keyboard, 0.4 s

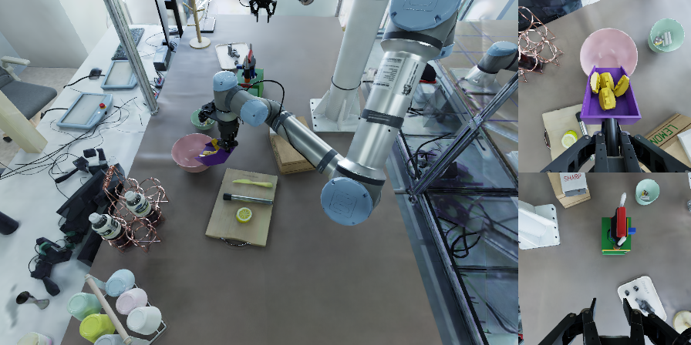R 25 661 1472, 0 100 0, -99 0 16, 54. L -113 797 699, -4 100 1, 42 1 91, 23. Camera 1000, 1 81 59, 100 -1 0

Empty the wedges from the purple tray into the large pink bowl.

L> a46 r35 w21 k9 l19 x23
